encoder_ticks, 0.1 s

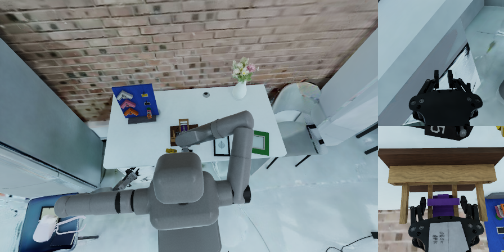R joints 107 14 -127 -108 -24 15 57, 447 -26 79, 56 0 -83, -1 100 -1, 69. L joints -13 74 91 -85 -16 -39 32, 281 324 -99, 79 -45 -42, -62 -64 -46, 18. Camera -121 -28 1220, 47 -2 -88, -7 -100 -1
3262,2206,604,822,1778,2220,2693,69,1904,2885,3080,1086,1863,1609,2417,18

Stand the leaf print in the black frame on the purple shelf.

3274,2211,609,806,1784,2223,2702,70,1904,2885,3080,1086,1863,1609,2417,20
